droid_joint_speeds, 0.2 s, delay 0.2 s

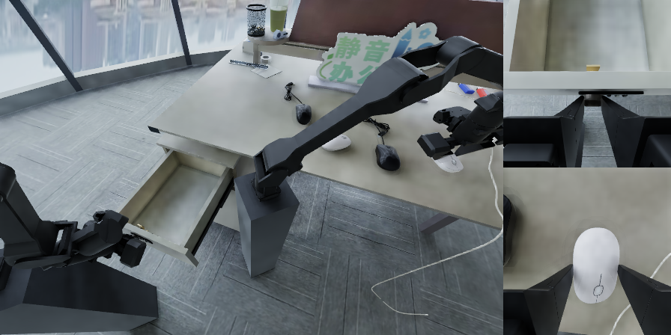R joints -103 138 123 -62 -5 -87, -108 -820 55, 4 -23 -97, -28 -94 21, 49. L joints -92 127 14 42 -22 -46, 57 94 -132, 36 -33 -87, -67 -74 0, 16. Camera -266 -167 471, 58 -23 -78, -36 -93 0

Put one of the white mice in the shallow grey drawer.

[0.19, -0.39, -0.04, -0.33, 0.00, 0.01, 0.56, 0.00, 0.00, 0.00, 0.00, 0.00, 0.00, 1.00]
